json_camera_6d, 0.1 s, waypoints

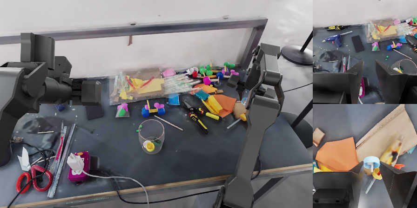R 387 -16 873, 0 68 73, 81 43 -41, 26. L -231 -25 568, 2 2 100, 100 1 -2, 22. Camera 699, 0 -67 -74
{"right": {"position": [0.387, -0.016, 0.873], "rotation": [0.593, -0.592, 0.546, 0.805, 0.432, -0.406], "gripper": 0.026}, "left": {"position": [-0.231, -0.025, 0.568], "rotation": [0.012, -1.000, 0.019, 1.000, 0.012, -0.022], "gripper": 0.022}}

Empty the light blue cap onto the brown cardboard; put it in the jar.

{"right": {"position": [0.400, -0.021, 0.882], "rotation": [0.597, -0.653, 0.466, 0.800, 0.440, -0.408], "gripper": 0.020}, "left": {"position": [-0.231, -0.025, 0.567], "rotation": [0.004, -1.000, 0.017, 1.000, 0.004, -0.015], "gripper": 0.022}}
